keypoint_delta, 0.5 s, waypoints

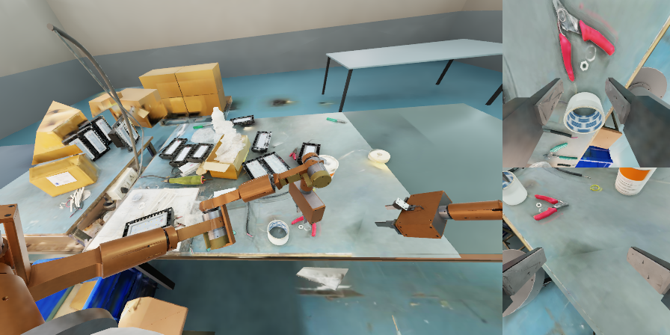R 416 570 337, -44 77 46, 73 1 68, 84. L 141 607 380, 1 100 0, 30 0 -95, 42. Base. Head 19 43. Camera 705, -7 66 75, 99 10 0

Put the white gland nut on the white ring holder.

R500500500500500499500500499 L504526494499500504501500496 B500500500 E499500
